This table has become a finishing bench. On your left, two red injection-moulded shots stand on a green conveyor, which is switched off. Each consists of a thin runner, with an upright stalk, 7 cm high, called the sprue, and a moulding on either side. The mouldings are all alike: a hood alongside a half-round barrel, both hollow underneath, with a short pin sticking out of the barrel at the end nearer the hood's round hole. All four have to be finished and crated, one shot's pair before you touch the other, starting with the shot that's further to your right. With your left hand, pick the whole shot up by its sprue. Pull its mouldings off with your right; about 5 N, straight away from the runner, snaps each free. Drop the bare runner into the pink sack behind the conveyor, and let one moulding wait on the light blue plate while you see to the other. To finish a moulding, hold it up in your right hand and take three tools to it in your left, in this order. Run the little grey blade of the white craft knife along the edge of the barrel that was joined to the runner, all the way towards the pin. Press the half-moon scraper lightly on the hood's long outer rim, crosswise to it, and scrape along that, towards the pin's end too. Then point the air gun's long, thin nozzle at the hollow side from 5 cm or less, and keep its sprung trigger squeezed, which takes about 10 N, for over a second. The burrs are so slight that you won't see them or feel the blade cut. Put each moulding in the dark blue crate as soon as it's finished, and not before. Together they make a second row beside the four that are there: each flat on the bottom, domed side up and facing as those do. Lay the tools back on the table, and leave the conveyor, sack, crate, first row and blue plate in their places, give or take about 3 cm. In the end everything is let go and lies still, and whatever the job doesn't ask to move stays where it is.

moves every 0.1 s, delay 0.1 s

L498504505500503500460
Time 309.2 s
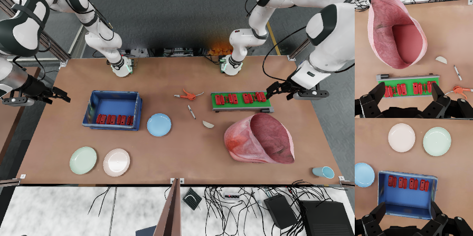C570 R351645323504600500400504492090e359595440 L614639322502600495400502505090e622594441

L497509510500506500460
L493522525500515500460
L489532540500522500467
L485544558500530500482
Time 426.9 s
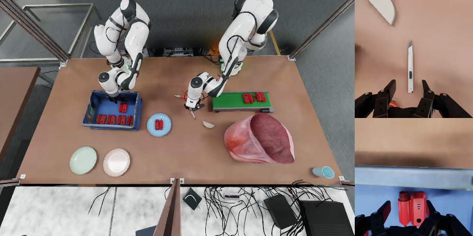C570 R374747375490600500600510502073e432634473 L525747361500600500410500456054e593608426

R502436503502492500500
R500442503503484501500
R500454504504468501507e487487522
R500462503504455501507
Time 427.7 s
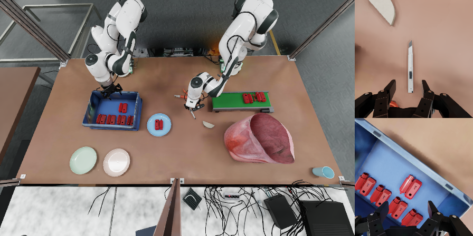C570 R378717373493600495570509571080e423625488 L525747361500600500410500456054e593608426

R522486498507432497500
R525488495507431496500
R525492493506436496500
R524495491505441497500
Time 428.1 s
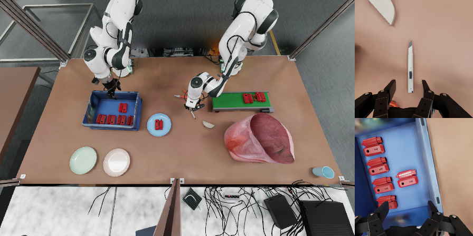C570 R384712374497600496515505599080e416619491 L525747361500600500410500456054e593608426

R518498491504456497500e459458479
R512500492504468498500e465465479
R506502492503481499500
R502502492503489500500
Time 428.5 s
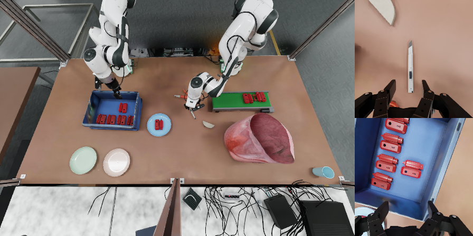C570 R391711373501600498469502595080e408611490 L525747361500600500410500456054e593608426

R498502492502494500500
R497501493502496501500
R496501493
R496501493
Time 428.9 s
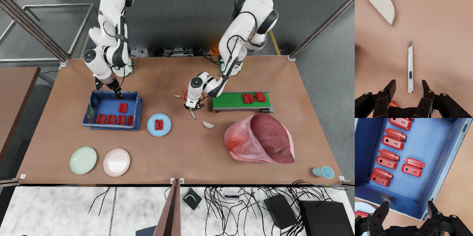C570 R391711373501600499465502594080e406609489 L525747361500600500410500456054e593608426

R498501493
R499502495
R499502497
R499501498
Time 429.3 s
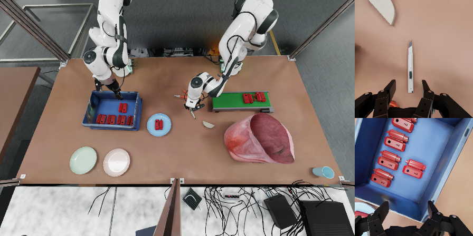C570 R391711371501600500462500593080e404607486 L525747361500600500410500456054e593608426

hold
hold
hold
hold
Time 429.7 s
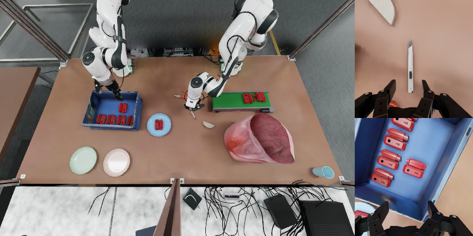C570 R391712371502600501463500593080e403605485 L525747361500600500410500456054e593608426

R499500502
R499500502
R499500502
R499500502
R498499501
R498499501
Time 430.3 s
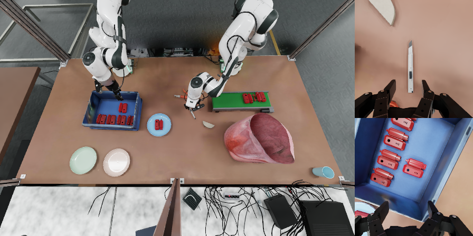C570 R391712371502600501463500593080e403605485 L525747361500600500410500456054e593608426

R498498501
R498499501
R498499501
R498500502
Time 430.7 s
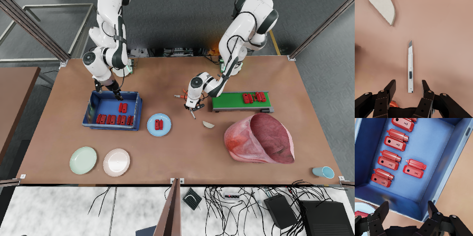C570 R391711371501600500463500593080e404606485 L525747361500600500410500456054e593608426

R499501502
R499501502
R500502502
R500501502
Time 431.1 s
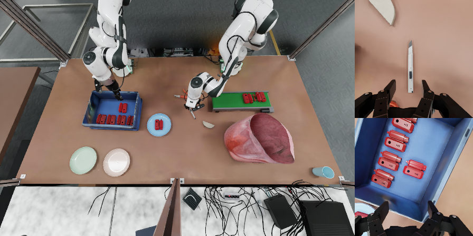C570 R390711371500600500463500593080e404606486 L525747361500600500410500456054e593608426

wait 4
R504498499499499499500e497498501
R513493494499495497500e490494499
R527485488498490495500e479486495
R544475480497483492500e465477489
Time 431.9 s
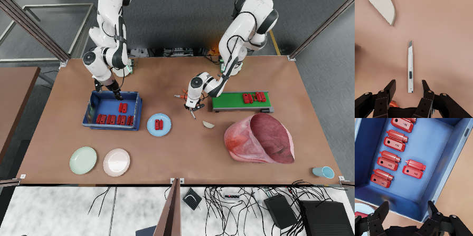C570 R392711370501600500462501592080e402606486 L525747361500600500410500456054e593608426

R559466472496476488500e450468478
R570462465497471485500e435460462
R575463457498468482500e426457442
R575469449499467481500e422459422
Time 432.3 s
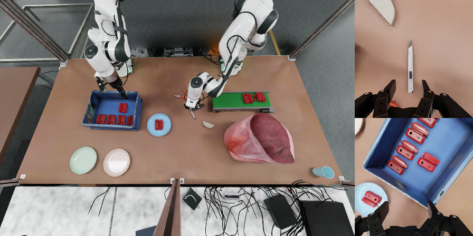C570 R405699365506600495444508582080e395602485 L525747361500600500410500456054e593608426

R572479441499467481500e424466403
R569493435500468482500e431478388
R566511430500469485500e443492377
R563532427501470488500e460508370
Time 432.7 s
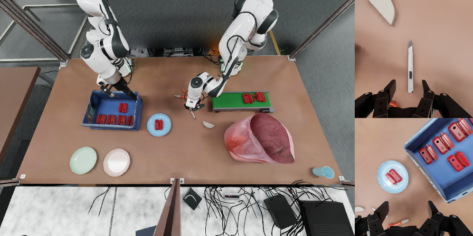C570 R426687350523597494420522556080e377594465 L525747361500600500410500456054e593608426

R560554427501471493500e479524369
R557574430500472497500e498538373
R554590435499474500500e514550382
R550601442499475504500e528558395
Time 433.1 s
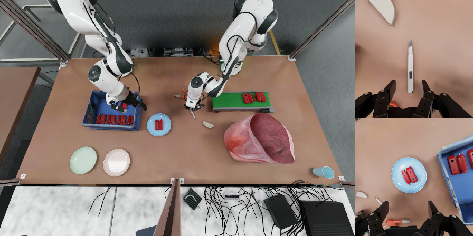C570 R441700333527596500408525531080e372598436 L525747361500600500410500456054e593608425

R544607451498476507500e537564410
R539607459497477509500e543565425
R534602468496479509500e544564440
R528592475496481509500e541558453
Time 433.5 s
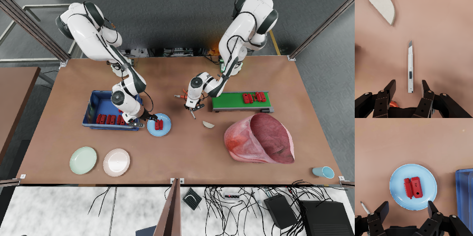C570 R452725322518598503402518509080e380611416 L525747361500600500410500456054e593608425

R521577481497485508500e534550465
R514559486498489506500e525539475
R508542489498493503500e517528483
R504531492499495502500
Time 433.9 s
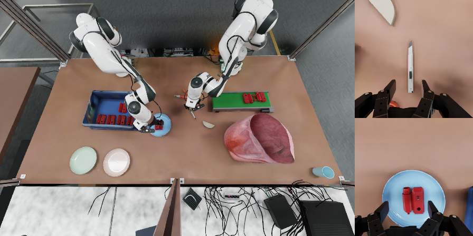C570 R457738319513599502401513499080e387620409 L525747361500600500410500456054e593608425

R501526494499496501500
R501526497499497501500
R502528499500497501500
R502528500
